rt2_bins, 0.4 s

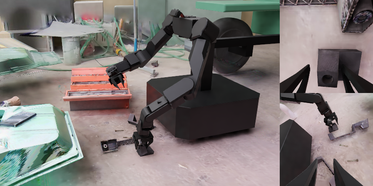R 422 -103 287, -14 88 -46, 89 -9 -44, 29. L 419 269 39, 9 -17 -98, -100 -1 -9, 59. Camera 943 1687 925, -32 -88 -34, -94 34 0

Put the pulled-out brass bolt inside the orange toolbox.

0 128 128 128 128 128 128 179 125 121 171 110 132 134 103
